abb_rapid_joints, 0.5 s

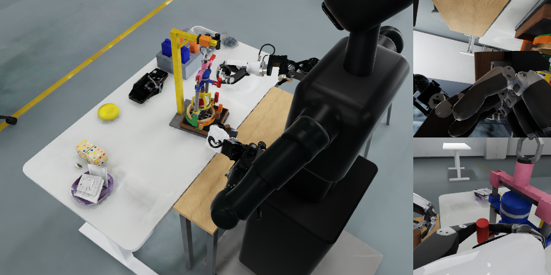R joints 27 -13 42 98 -86 -22 -29, 440 -8 259, 24 95 -19, 97 -24 3, 15, tips -15 126 190, -16 169 200, -26 128 150, -48 134 143, -69 139 137. L joints -21 40 -21 -118 75 35 34, 317 87 164, 19 -95 -24, 95 24 -20, 19, tips 57 136 190, 60 178 201, 60 135 146, 80 139 136, 101 145 128. Camera -145 775 1143, 40 -48 -78, -77 -64 0
T_ROB_R: MoveAbsJ [27.3,-13.2,41.7,97.8,-86.1,-21.6,-29.3], vmax, fine, tool0;
T_ROB_R: g_MoveTo 14.7;
T_ROB_R: Set_thumb [-14.7,125.9,190.3];
T_ROB_R: Set_index [-16.4,169.0,199.6];
T_ROB_R: Set_middle [-26.3,127.5,149.7];
T_ROB_R: Set_ring [-47.7,133.9,143.5];
T_ROB_R: Set_little [-68.8,139.3,137.3];
T_ROB_L: MoveAbsJ [-21.0,40.1,-21.0,-118.4,75.4,35.4,34.0], vmax, fine, tool0;
T_ROB_L: g_MoveTo 18.9;
T_ROB_L: Set_thumb [57.3,136.4,190.4];
T_ROB_L: Set_index [60.1,178.2,200.5];
T_ROB_L: Set_middle [59.8,135.4,146.1];
T_ROB_L: Set_ring [79.7,139.3,136.2];
T_ROB_L: Set_little [100.6,144.6,128.3];

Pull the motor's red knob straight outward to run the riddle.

T_ROB_R: MoveAbsJ [26.7,-13.3,41.3,97.8,-86.3,-21.8,-29.3], vmax, fine, tool0;
T_ROB_R: g_MoveTo 34.4;
T_ROB_R: Set_thumb [-14.8,119.1,191.9];
T_ROB_R: Set_index [-16.0,174.0,200.4];
T_ROB_L: g_MoveTo 0.0;
T_ROB_L: Set_thumb [57.3,135.5,190.7];
T_ROB_L: Set_index [60.1,178.0,200.5];
